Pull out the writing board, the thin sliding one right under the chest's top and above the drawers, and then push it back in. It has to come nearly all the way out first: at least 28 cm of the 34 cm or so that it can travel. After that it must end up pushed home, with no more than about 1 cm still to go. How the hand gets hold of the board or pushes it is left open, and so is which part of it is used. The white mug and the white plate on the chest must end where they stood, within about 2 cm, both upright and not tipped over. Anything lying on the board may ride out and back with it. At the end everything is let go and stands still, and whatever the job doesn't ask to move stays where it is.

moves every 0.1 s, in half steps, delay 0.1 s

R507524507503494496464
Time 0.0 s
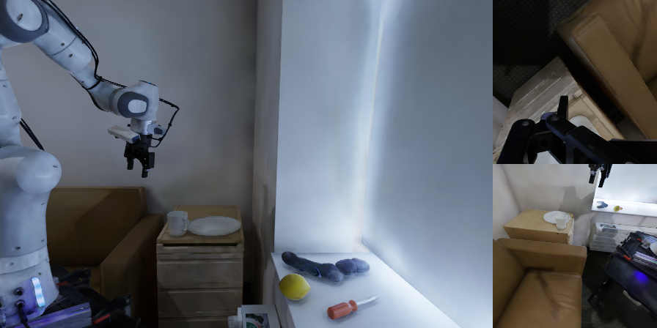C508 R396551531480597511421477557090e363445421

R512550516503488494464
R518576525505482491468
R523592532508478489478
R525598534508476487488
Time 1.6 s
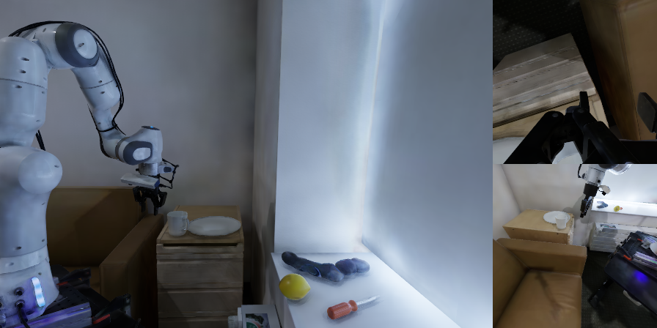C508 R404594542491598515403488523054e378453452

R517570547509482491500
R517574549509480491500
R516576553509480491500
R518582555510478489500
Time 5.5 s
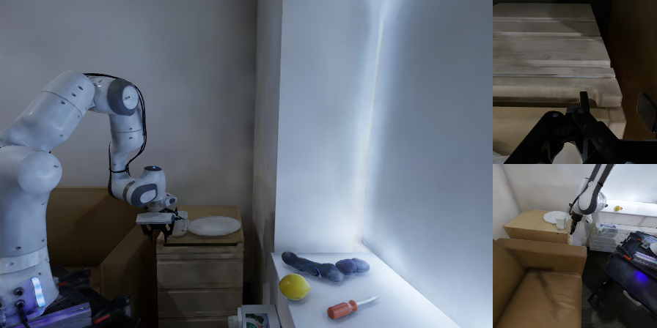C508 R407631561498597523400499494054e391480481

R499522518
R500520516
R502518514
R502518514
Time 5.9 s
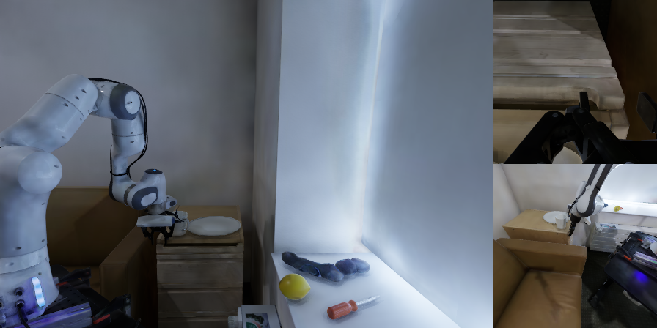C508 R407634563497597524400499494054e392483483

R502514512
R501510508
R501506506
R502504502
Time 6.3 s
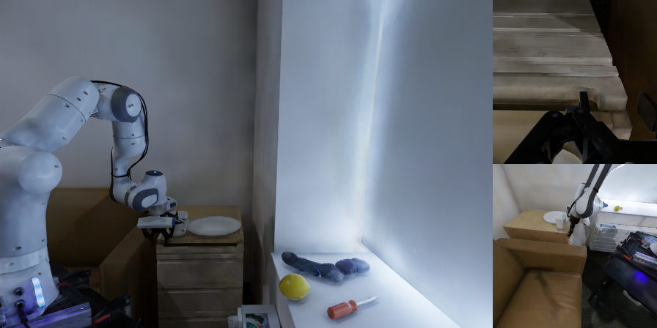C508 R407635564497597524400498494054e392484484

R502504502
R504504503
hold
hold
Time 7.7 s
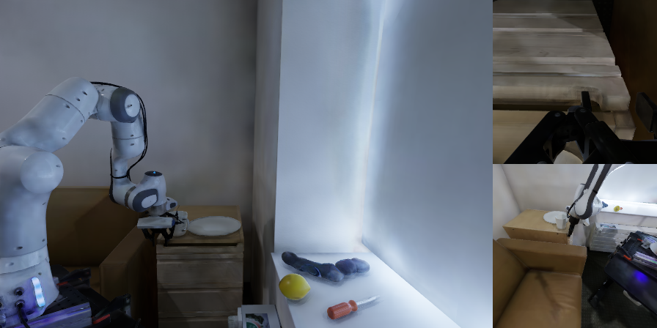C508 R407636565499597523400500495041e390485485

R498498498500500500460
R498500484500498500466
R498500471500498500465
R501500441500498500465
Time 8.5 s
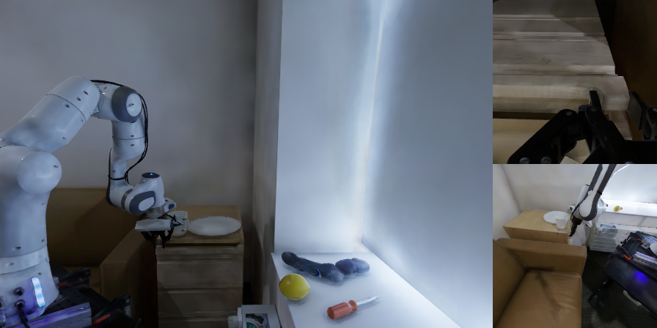C508 R408636557500596527400501495035e394483482

R504500379493498503490
R504500379493498503490
R505500377493498503490
R506500367493498503490
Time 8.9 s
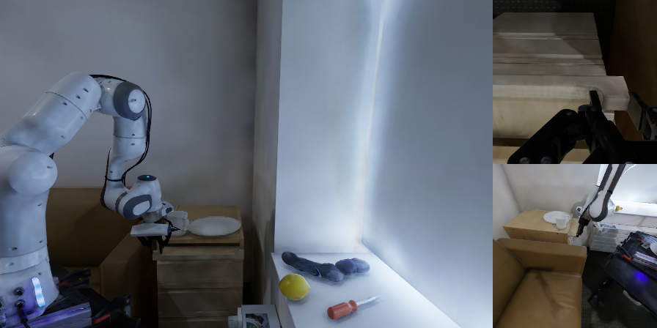C508 R409636545500596527400501495035e399480478

R505500387493498503490
R504500383491498503490
R504500379491498503490
R506500369493498503490
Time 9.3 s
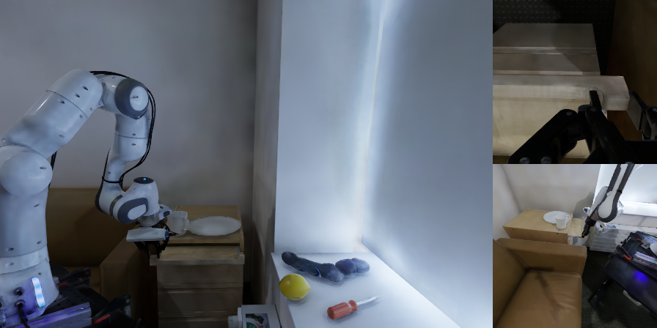C508 R409636533500596527400501495035e403478473

R503500387493498503490
R504500383493498503490
R504500379491498503490
R506500371491498503490
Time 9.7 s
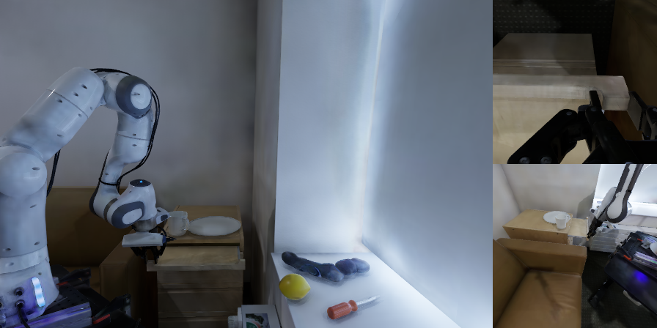C508 R410636522499596527400501495035e408477468

R504500391491498503490
R503500385491498503490
R504500381494498501490
R505500375494498501490
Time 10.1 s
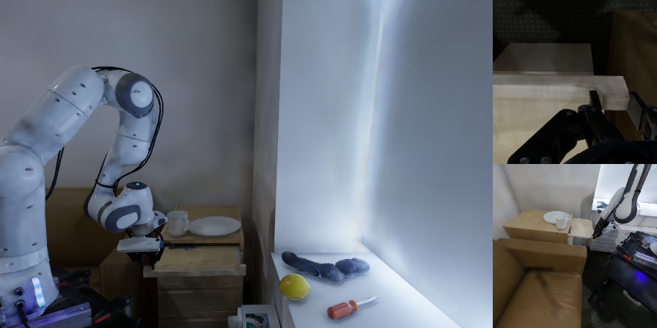C508 R411636510499596527400500495035e412477464

R504498391494498501490
R504498397494498501490
R502498409494498501490
R503498415494498501490
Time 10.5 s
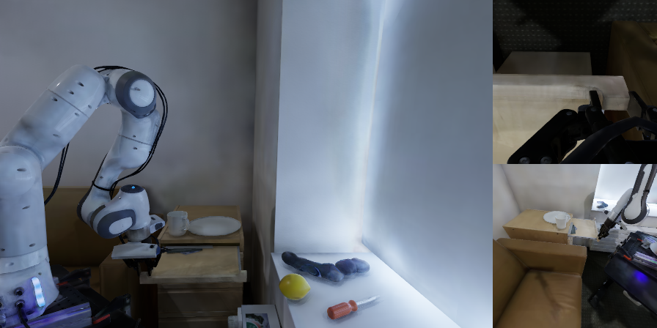C508 R411636499499596527400500495035e416477459

R502498421494498501490
R501498429494498501490
R502498436494498501490
R501498441494498501490
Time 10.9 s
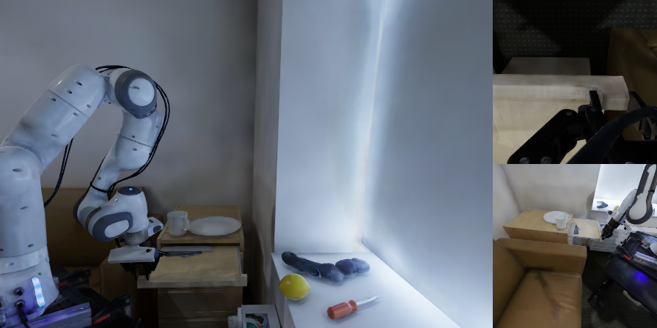C508 R412636493499596526400500495035e418477456

R501498443494498501490
R500498445494498501490
R500498445494498501490
R500498449
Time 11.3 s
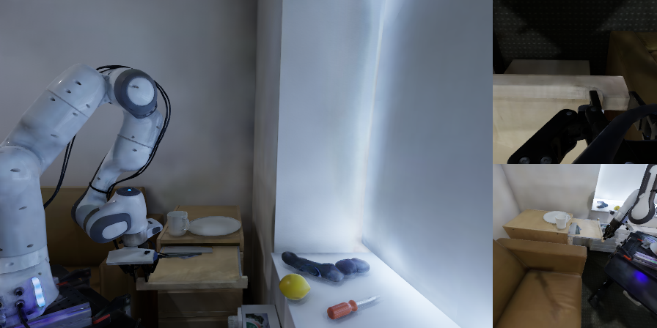C508 R412636491499597526400500495035e419477455

R501498454
R500498460
R500498462
R500498464
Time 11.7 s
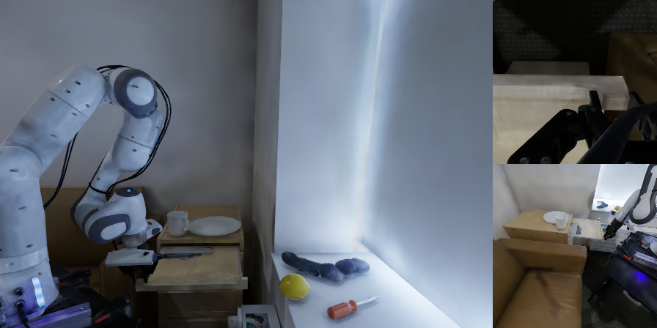C508 R412636489499597526400500495035e420477454

R500498464
R499498467
R498498473
R498498486
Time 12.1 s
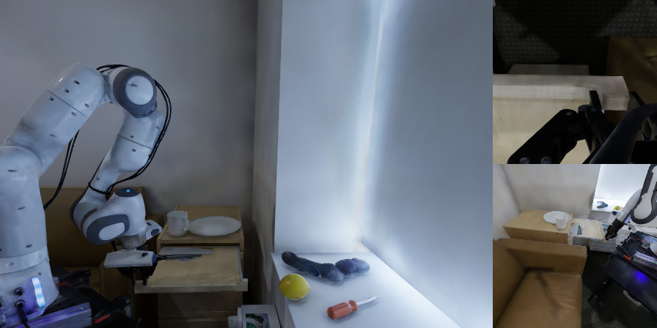C508 R412636485499597525400500495035e420476453

R497498495
hold
R497498504
R497498506
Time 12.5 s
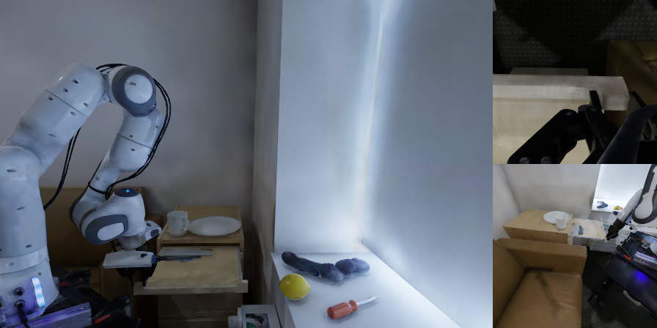C508 R412636484498597524400500494035e420476452

R497498506
R497498506
R497498508
R497498508
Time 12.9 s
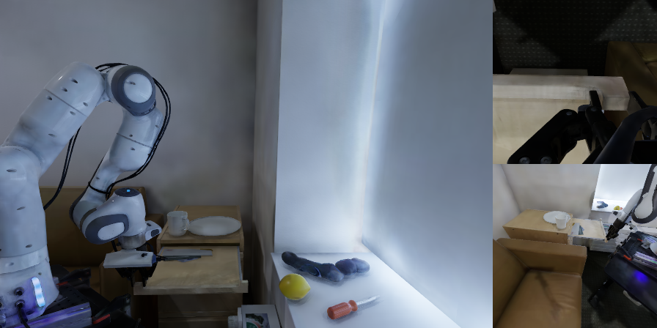C508 R412636484498597523400499494035e420475452

R495498532
R495498558
R493498588
R491498614
R490498630
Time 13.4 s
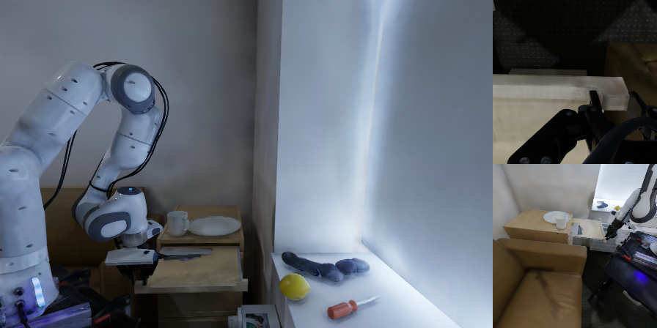C508 R412636489498598521400499493035e417475455

R492498608
R492498608506502499490
R492498608506502499490
R492498618
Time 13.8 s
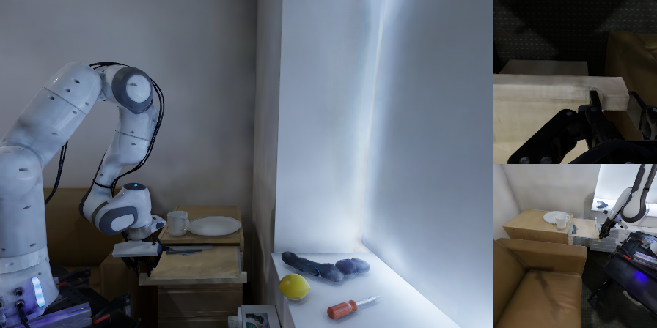C508 R411636502498598521400499493034e412474461

R492498602506502499490
R492498608506502499490
R491498614506504499490
R491500626506504499490
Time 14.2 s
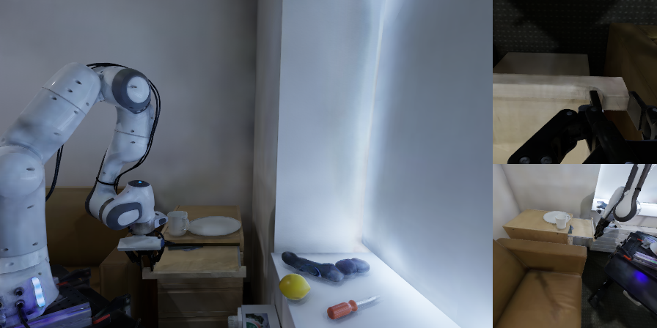C508 R410636512498598521400499493034e408474465

R491500610508504499490
R493500614508504499490
R492500618508504499490
R491500628506504499490
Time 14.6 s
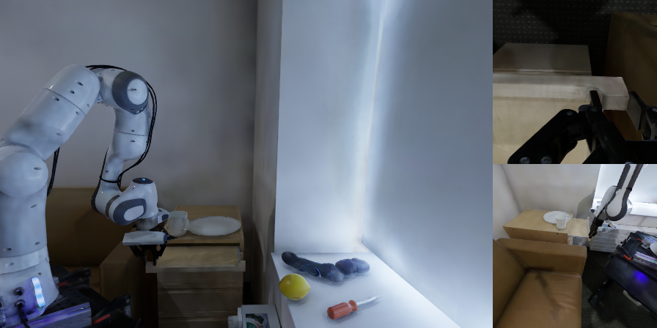C508 R410636524498598521400499492034e404475470

R493500610506504499490
R492500616508504499490
R492500620508504499490
R492500630508504499490
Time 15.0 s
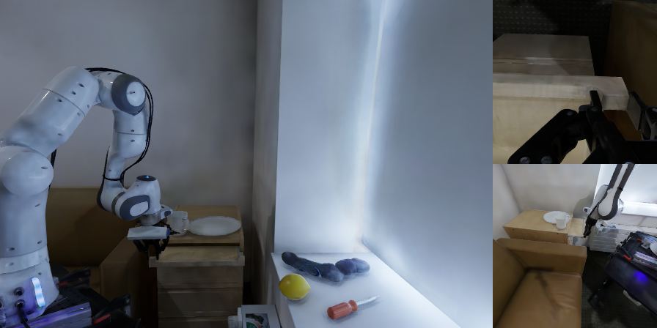C508 R409636535497598520400499492034e399477474

R493500612506506499490
R492500618508506499490
R492500618508506499490
R493502612508506499490
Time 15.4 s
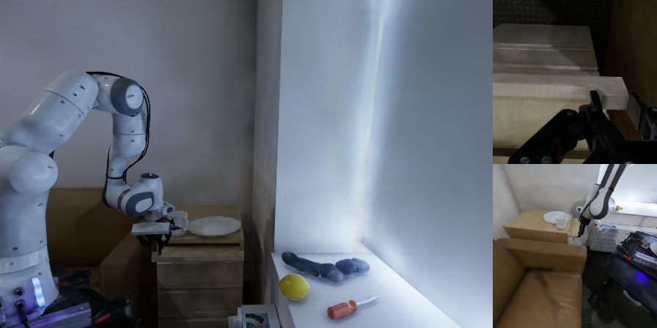C508 R408636546498598520400499492034e396479478

R493502610508506499490
R494502602508506499490
R494502594508506499490
R494502578508506499490
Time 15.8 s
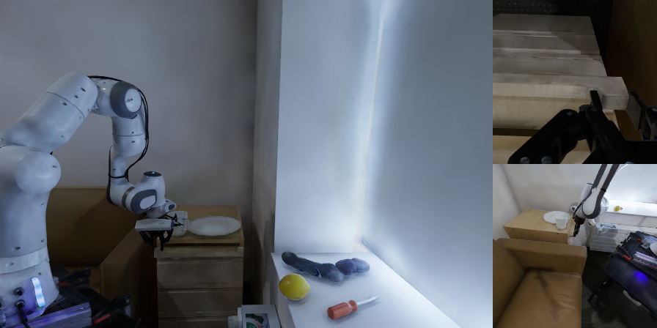C508 R408636556498598520400499492034e393481482

R495502570508506499490
R496502566506506501490
R497502562506506501490
R497502562506506501490
